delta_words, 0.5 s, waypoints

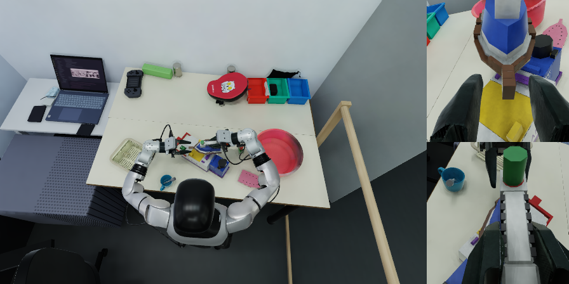R 7 852 444, -87 49 5, -8 -24 97, 20. L -94 902 451, 96 24 14, 9 23 -97, 33. Camera 1083, 2 88 47, 100 -2 0

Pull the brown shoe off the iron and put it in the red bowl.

R away 1 tipaway 0 close 12 L right 11 down 5 away 1 tipleft 1 close 33
